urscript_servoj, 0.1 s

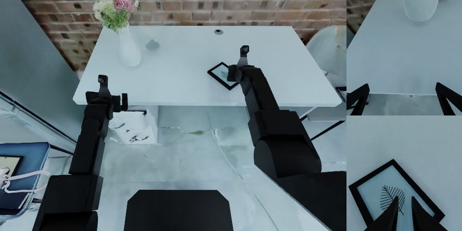R joints -33 5 0 -51 -4 3 32, 759 -252 44, 79 -1 -62, -1 -100 0, 19. L joints 7 -9 1 85 0 1 -35, 613 285 49, 83 12 -54, 4 -99 -14, 99. Torso joints 60. Base. Camera 217 25 561, 51 0 -86, 0 -100 0
servoj([-0.5796, 0.0934, -0.0057, -0.8851, -0.0703, 0.0544, 0.5644]) # right
rq_move(206) # right
servoj([0.1187, -0.1569, 0.0128, 1.4887, 0.0082, 0.0139, -0.6181]) # left
rq_move(1) # left
set_torso([0.060])
set_base([0.000, 0.000, 0.0000])

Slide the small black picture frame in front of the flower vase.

servoj([-0.6297, 0.0892, 0.0005, -0.7833, -0.0703, 0.0544, 0.4941]) # right
